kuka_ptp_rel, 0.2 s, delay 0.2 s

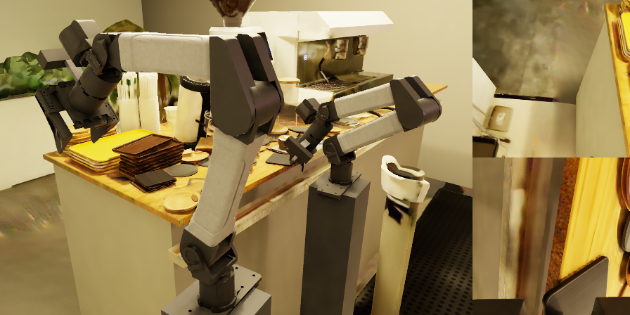R joints -17 33 10 -34 -11 -107, 184 -368 13, 57 3 -82, 82 6 57, 15. L joints 1 72 72 -40 1 1, 341 311 233, 77 0 -64, 0 -100 0, 74. Camera -338 736 481, 53 -77 -36, -82 -57 0

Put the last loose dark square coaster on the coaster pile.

R: PTP_REL {A1 -0.31, A2 -0.70, A3 0.01, A4 -0.26, A5 -0.45, A6 -0.14}
R: GRIP(0.0)
